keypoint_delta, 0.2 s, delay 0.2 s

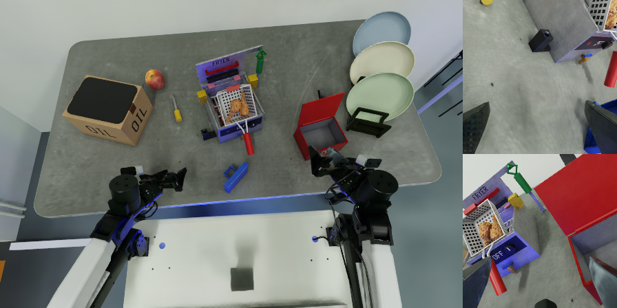R 246 641 276, -41 25 88, 79 58 20, 88. L -187 713 238, 47 50 72, 81 -57 -13, 85. Camera 801, -1 92 38, 100 2 0

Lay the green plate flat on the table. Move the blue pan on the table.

R548448550504585476499506490 L566459544455586483484559400
